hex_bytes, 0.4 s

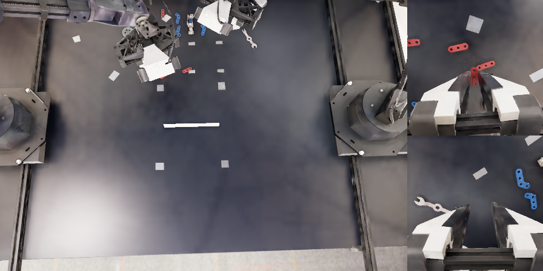R 65 733 507, -3 100 1, -86 -3 52, 26. L -133 738 392, -1 100 -1, -91 -1 -41, 8. Camera 785, 0 97 25, 100 0 0

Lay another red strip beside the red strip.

9756CA7F28037EA9FC87456D6838008047EB961F87
